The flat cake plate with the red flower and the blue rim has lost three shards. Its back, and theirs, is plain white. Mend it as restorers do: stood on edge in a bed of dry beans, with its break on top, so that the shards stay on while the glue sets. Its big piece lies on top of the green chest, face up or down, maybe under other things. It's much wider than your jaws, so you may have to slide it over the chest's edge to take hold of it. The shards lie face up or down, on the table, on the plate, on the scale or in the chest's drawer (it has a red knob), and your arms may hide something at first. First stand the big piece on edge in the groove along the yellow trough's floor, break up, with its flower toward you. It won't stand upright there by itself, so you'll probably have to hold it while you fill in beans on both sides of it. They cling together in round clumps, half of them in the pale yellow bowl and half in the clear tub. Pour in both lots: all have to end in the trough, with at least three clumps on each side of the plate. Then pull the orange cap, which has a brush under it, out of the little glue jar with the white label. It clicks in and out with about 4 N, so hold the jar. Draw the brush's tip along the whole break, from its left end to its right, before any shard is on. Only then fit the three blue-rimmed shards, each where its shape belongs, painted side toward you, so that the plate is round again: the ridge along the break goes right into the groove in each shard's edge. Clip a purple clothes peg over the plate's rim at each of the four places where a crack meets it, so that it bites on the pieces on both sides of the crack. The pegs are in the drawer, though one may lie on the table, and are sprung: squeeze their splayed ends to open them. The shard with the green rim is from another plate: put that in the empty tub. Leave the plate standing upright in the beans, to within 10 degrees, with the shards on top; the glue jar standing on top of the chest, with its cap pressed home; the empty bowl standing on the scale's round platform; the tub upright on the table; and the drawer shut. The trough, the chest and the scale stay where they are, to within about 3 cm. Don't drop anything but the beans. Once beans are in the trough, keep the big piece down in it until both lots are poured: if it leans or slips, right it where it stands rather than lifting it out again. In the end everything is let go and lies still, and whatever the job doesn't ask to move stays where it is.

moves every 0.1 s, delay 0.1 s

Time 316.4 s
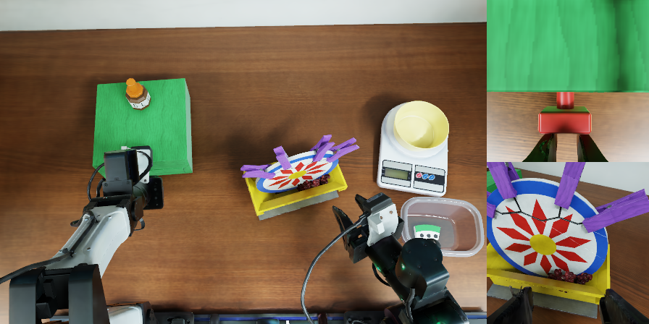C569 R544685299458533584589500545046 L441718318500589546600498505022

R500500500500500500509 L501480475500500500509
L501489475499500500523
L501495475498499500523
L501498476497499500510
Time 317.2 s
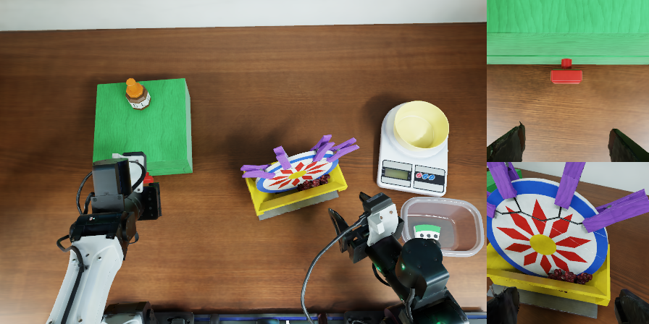C569 R544685299458533584589500545060 L442706311500587550600498504059

L500507479496499500500
L500507480496500500500
L500509481495500499500
L500512483495500499500
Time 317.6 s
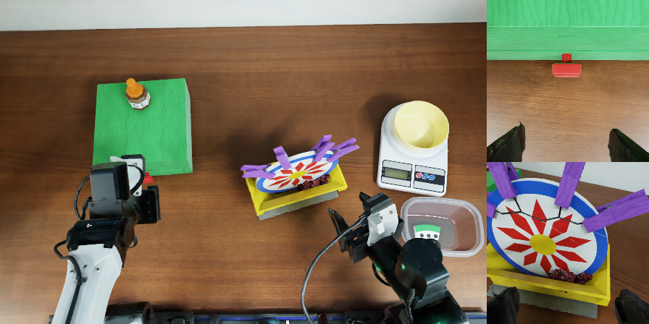C569 R544685299458533584589500545060 L442704309500586551600498504059

L501512485495500500500
L501512486496500500500
L500512486496499500500
L500513486495499500500
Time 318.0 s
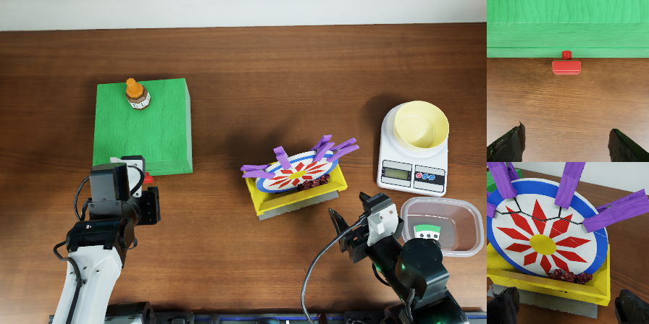C569 R544685299458533584589500545060 L442704308500586551600498504059

L500513487495500500500
L500510491496500499500
L500505495
L500502497
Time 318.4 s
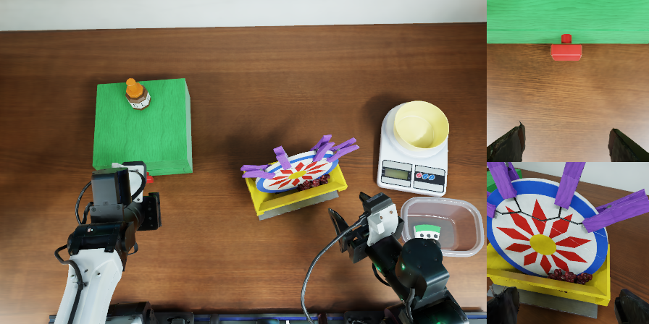C569 R544685299458533584589500545060 L442706305500588548600498504059

L500502498
hold
hold
hold
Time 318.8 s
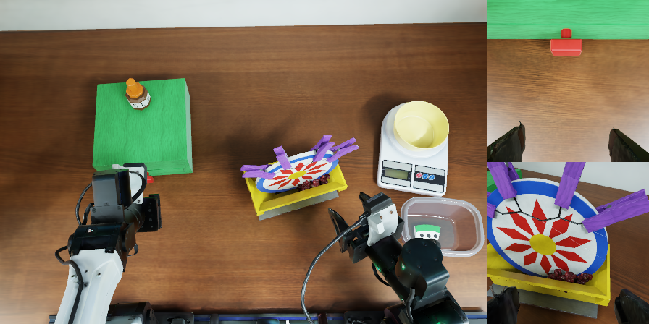C569 R544685299458533584589500545060 L442707305500588547600498504059

hold
hold
hold
hold
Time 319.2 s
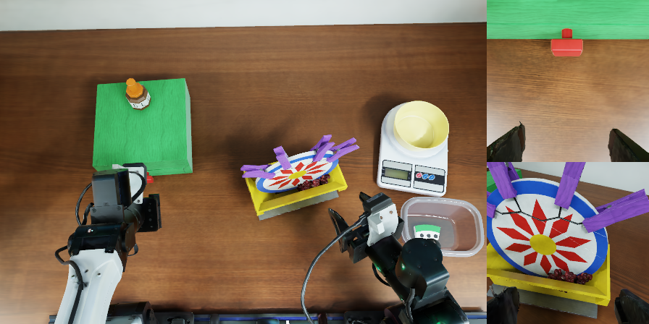C569 R544685299458533584589500545060 L442707305500588547600498505059

hold
hold
hold
hold
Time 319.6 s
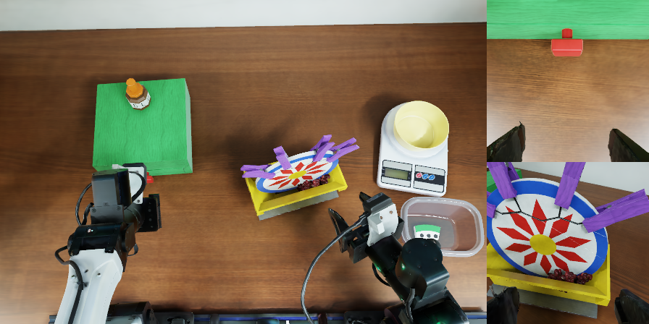C569 R544685299458533584589500545060 L442707305500588547600498505059

hold
hold
hold
hold
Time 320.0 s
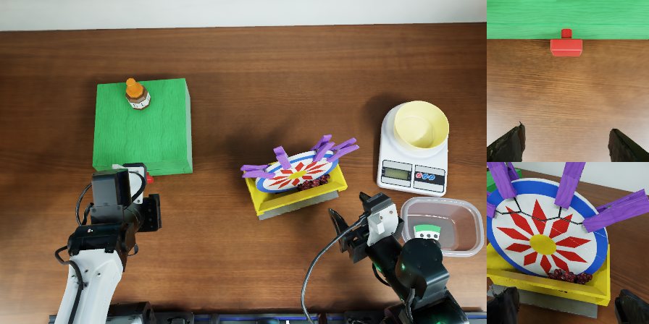C569 R544685299458533584589500545060 L442707305500588547600497505059

done
